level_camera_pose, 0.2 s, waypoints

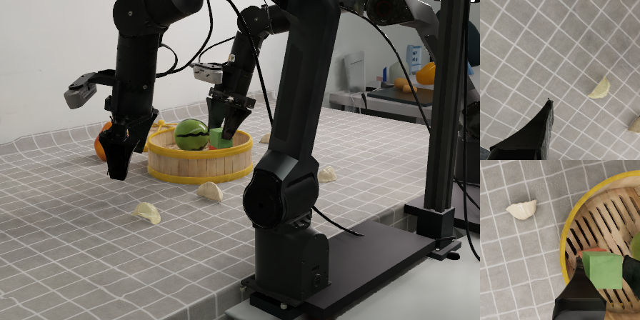R -38 308 1246, -29 94 -20, -54 1 84, 46. L -173 277 943, -16 98 12, 11 -10 99, 99. Camera 401, 0 28 96, 100 0 0
R490577562471594480446501584046 L457569486484598512511490599099

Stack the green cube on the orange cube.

R491571562467593481447498585051 L464571492487598514531490595100
